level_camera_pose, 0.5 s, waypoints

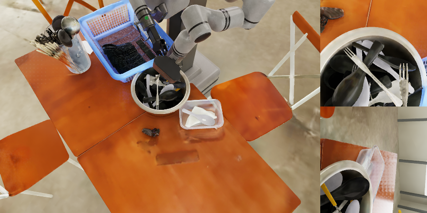R 20 701 577, 44 42 -79, 33 -90 -29, 31. L 14 717 519, -25 94 23, -70 -34 63, 8. Camera 916, 0 89 45, 100 0 0
R505675394544542421533410471031 L503679380475594523430466563008

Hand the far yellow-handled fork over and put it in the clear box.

R485675407539542418491413451032 L525680355487598514459482589000
